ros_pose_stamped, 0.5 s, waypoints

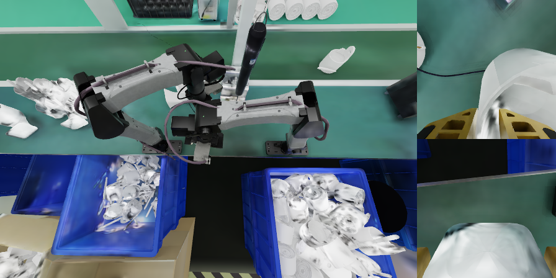R -4 91 124, -2 8 -100, 8 99 8, 93. L 146 105 172, 9 -4 -100, -75 -66 -4, 16. Camera -154 53 692, 28 3 -96, 2 -100 -3
right_pose: {position: {x: -0.0039, y: 0.0909, z: 0.1236}, orientation: {x: -0.041, y: -0.998, z: -0.038, w: 0.012}}
right_gripper: {position: 0.0930}
left_pose: {position: {x: 0.1462, y: 0.1049, z: 0.1721}, orientation: {x: 0.910, y: -0.411, z: 0.049, w: 0.001}}
left_gripper: {position: 0.0160}

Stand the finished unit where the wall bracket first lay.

right_pose: {position: {x: -0.0042, y: 0.0904, z: 0.1130}, orientation: {x: -0.044, y: -0.998, z: -0.033, w: 0.011}}
right_gripper: {position: 0.0916}
left_pose: {position: {x: 0.1463, y: 0.1048, z: 0.1723}, orientation: {x: 0.910, y: -0.411, z: 0.048, w: 0.001}}
left_gripper: {position: 0.0000}
